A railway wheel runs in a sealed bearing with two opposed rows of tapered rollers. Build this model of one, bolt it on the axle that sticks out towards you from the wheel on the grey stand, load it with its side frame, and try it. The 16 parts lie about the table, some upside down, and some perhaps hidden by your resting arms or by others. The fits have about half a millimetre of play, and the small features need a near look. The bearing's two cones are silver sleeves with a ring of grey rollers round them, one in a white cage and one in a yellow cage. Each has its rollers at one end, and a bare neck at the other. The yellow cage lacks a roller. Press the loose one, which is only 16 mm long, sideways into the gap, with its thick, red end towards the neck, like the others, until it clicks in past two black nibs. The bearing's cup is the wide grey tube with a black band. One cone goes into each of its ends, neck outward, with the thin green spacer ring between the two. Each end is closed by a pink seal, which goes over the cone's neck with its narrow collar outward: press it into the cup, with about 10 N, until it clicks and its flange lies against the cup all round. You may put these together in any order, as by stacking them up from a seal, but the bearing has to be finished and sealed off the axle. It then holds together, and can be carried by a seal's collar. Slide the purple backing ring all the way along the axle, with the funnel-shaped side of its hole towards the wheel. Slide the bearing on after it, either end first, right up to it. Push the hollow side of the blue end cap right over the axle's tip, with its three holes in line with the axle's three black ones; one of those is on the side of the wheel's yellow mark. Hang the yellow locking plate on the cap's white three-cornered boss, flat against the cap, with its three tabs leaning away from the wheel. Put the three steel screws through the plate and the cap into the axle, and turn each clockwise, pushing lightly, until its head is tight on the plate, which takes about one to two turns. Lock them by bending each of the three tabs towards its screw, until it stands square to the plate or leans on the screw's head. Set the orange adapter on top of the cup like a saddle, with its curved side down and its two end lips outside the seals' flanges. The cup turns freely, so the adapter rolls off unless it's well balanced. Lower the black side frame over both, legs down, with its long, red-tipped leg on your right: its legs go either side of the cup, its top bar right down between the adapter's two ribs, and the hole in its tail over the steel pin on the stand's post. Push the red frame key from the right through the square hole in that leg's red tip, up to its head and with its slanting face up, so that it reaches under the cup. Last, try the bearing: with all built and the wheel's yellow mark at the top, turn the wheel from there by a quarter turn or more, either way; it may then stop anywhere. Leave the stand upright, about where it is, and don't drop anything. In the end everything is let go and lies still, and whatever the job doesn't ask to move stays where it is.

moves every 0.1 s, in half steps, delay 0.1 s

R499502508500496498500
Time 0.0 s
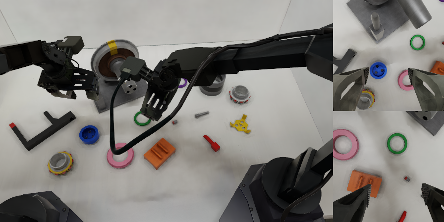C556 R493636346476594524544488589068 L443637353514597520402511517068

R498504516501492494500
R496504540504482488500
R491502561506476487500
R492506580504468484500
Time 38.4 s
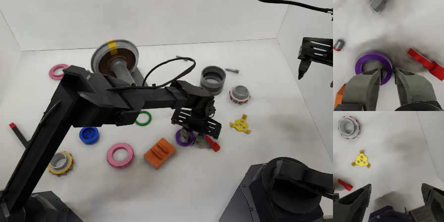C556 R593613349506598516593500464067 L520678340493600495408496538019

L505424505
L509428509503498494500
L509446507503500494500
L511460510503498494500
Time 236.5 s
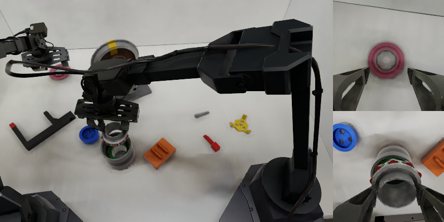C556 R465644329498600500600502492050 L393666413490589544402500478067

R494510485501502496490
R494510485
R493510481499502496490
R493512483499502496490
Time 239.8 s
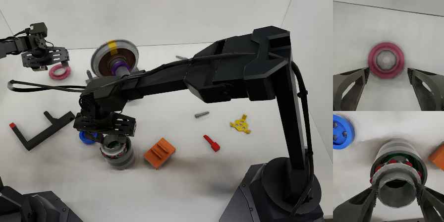C556 R462654325499600500599501489050 L393666413490589544402500478067

R508518503
R508518501
R508522501
R506520503
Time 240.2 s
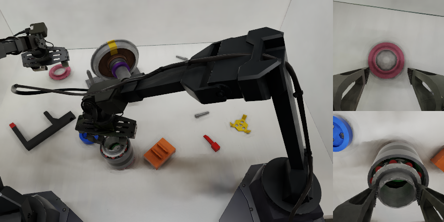C556 R462656325499600500599501489050 L393666413490589544402500478067

R508520503
R508516503
R506512501
R506506501
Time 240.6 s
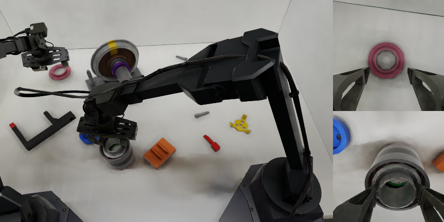C556 R463658326499600500599501489050 L393666413490589544402500478067

R506504501
R506504501
R506504501
R506504501
R506504501
R504504499
R504504499
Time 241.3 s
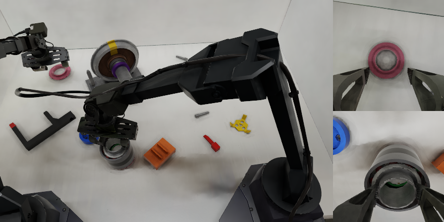C556 R463659326499600500599501489050 L393666413490589544402500478067

R504504499
R504504499
R504504499
R504504499
R505504497
R502504498
R504504499
R502502498
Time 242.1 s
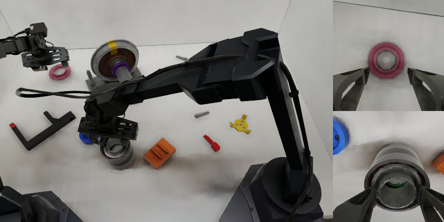C556 R463659326499600500599501489050 L393666413490589544402500478067

hold
hold
R502502498
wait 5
R502502500500502500514
R502502500500502500508
R500500502500500500506
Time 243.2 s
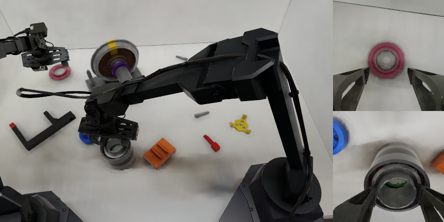C556 R464659326500600500599500489054 L393666413490589544402500478067

R498496502
R496494501
R496494501
R496470501
R497448504
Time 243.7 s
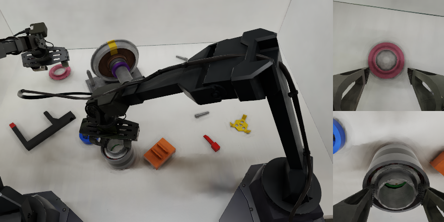C556 R464660325501600499599499489057 L393666413490589544402500478067

R493428503
R489418504503500507500
R489438504503500507500
R489460506503500507500
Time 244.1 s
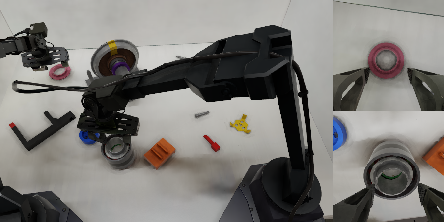C556 R465652325502600499599498489057 L393666413490589544402500478067

R487474506503500507500
R487476504503500507500
R487476506503500507500
R487476506503500507500
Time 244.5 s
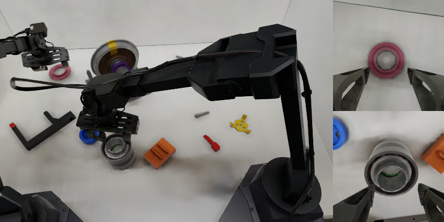C556 R465650326501600499599499489057 L393666413490589544402500478067

R489482504
R494490501
R496494499
R500498500
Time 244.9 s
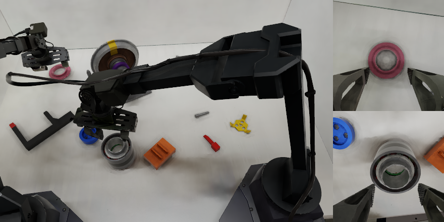C556 R464648326499600500599501489057 L393666413490589544402500478067

hold
hold
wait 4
R509496509500500500511 L500504502
R517494519500498500511 L497506506500504500500
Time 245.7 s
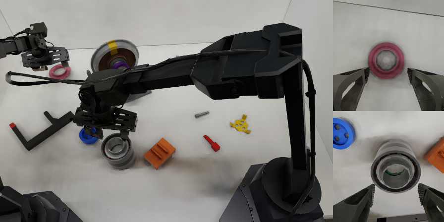C556 R464648326499600500599501489059 L393666413490589544402500478067

R535488538502496502506 L497516506500506500500
R554484555 L493520509500508500500
R554486555502498500500 L491524509500508500500
R559488553502498500500 L487524506500506500500
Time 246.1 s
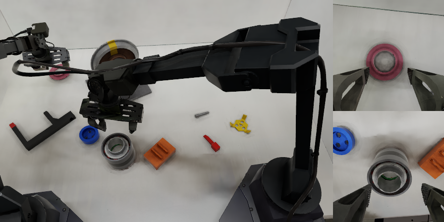C556 R468644332497600501600503491067 L393667414492589545401500483067

R563488550502494500500 L489524508500506500500
R567486551502494500500 L489524508498508500500
R553492538 L493520507
R555496535500496498500 L491516503
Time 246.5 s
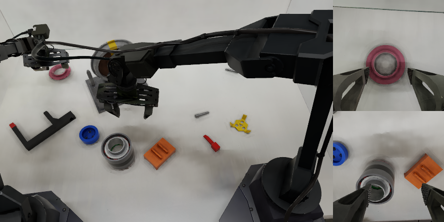C556 R477641341495600503600505493067 L392669415494589545401499488067

R564494534500494498500 L491514503500502500500
R573490541502494498500 L493516503
R557496535 L492516501
R560500529502498498500 L492510501
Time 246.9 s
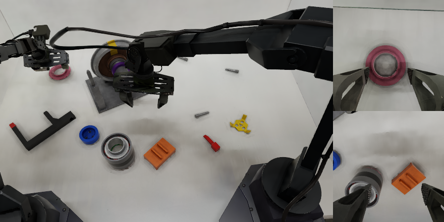C556 R487637348494600504600506496067 L392671416495589545401500489067

R567500526502494498500 L494510501
R578496530502494498500 L492510501
R563500526 L494510501
R564502520500496498500 L496508501
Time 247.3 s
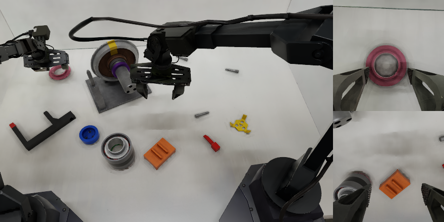C556 R497635353493600506600507499067 L392671416495589545401500489067

R570502517502494498500 L496504499
R584500521502496498500
R564504516
R565506510501496496500
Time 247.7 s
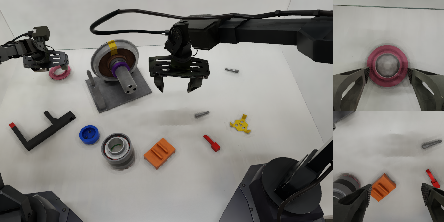C556 R508632357492599509600508501067 L391672416495589545401499489067

R572506505501494496500
R586506509503494496500
R566508508
R566510502501496496500
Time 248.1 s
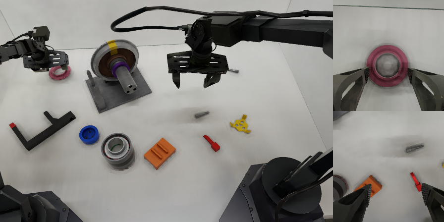C556 R520630359492599511600507505067 L391672416495589545401500489067

R572510495501494496500
R586510495501494494500
R565512496
R564516490499496494500
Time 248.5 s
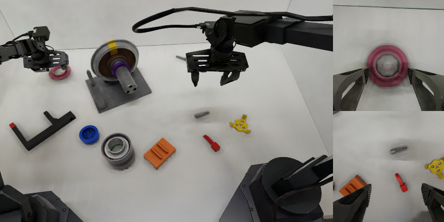C556 R531629360493599514599506508067 L391672416495589545401499489067

R571516485501494494500
R582516482501496494500
R565516486
R555520484499498496500
